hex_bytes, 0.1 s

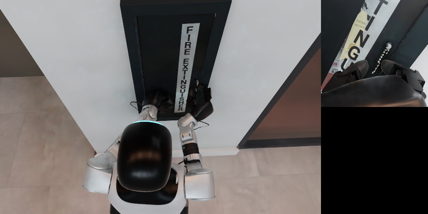R 139 795 551, -27 -4 96, 83 -52 21, 21, tips -11 73 132, -11 102 127, -48 46 58. L 42 863 511, 74 67 5, 2 -10 99, 0, tips -1 78 122, 0 84 127, 45 45 60. Camera 1743, 0 86 51, 100 0 0

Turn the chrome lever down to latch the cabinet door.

8137D77AB8178027FC8D87FB7E18067FC80F803800800800800800800800800800FFF800800800800800800800800800
